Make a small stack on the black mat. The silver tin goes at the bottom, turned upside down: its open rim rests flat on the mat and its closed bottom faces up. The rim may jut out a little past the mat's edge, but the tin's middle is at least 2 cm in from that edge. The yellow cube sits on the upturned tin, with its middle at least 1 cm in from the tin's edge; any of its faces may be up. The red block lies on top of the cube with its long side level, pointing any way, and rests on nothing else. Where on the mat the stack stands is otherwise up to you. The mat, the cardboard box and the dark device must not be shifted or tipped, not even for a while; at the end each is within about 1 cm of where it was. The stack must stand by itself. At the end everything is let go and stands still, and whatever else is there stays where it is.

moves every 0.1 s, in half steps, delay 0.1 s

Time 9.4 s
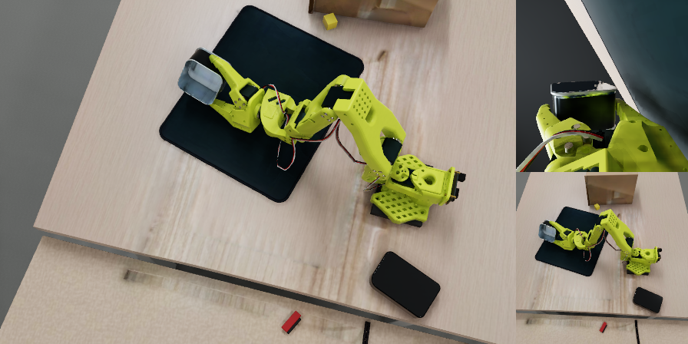C572 R479696349413519545502594465066

R525486491597484452490
R525486491597484452490
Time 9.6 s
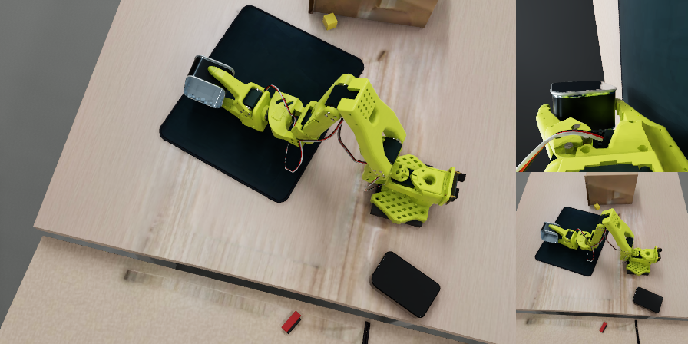C572 R482695349413520545517598491066

R525488492598484450490
R525488491598484450490
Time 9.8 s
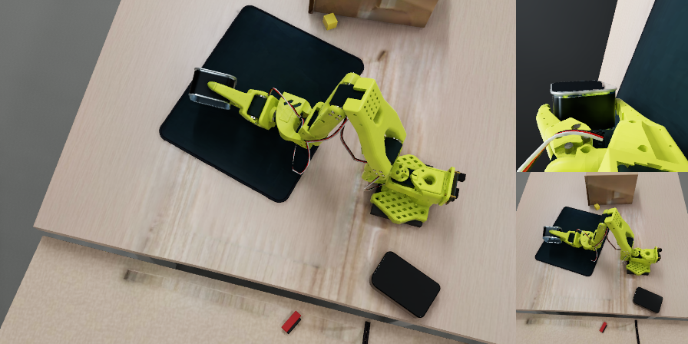C572 R484694347414520546535590526066

R525488491597484452490
R523492492595484451490
